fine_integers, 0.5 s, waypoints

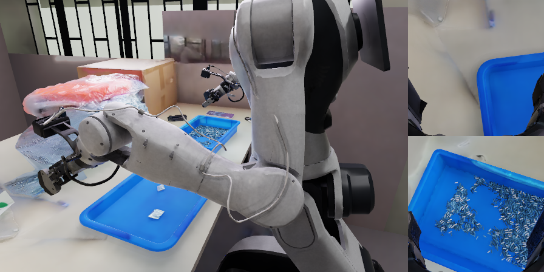R 348 -353 195, 77 21 -60, 25 -97 -2, 120. L 454 332 190, 75 -18 -63, -20 -98 4, 120. Camera -54 767 534, 31 -87 -39, -94 -34 0
34789,-35259,19489,-26840,-3328,-13295,12020,45412,33164,19020,27176,-2516,12861,12020

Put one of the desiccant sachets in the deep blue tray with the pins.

34789,-35259,19489,-26840,-3328,-13295,12020,41285,31851,8874,29223,-1042,10693,12020
